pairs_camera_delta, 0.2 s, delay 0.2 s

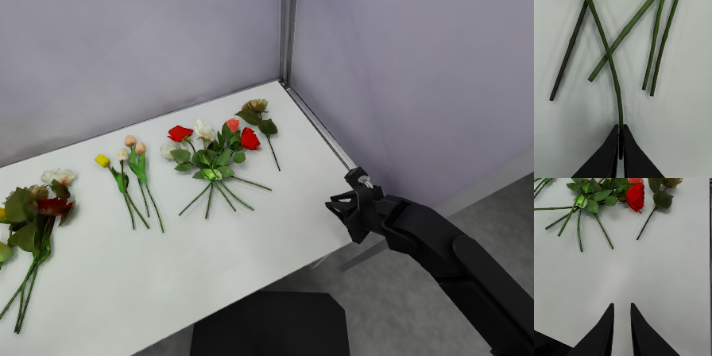R 143 55 518, -55 -16 82, 71 -61 36, 16. L -537 357 460, -14 16 98, 91 -37 19, 4. Base. Camera 607, 1 -50 -87

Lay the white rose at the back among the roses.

R: position x=+0 y=+0 z=+0 rotation rx=+0.1 ry=-0.1 rz=+0.0 grip=+1 | L: position x=-33 y=+23 z=-11 rotation rx=+1.5 ry=+3.0 rz=+6.9 grip=-4 | base forward=+0 left=+0 turn_left=+0.0
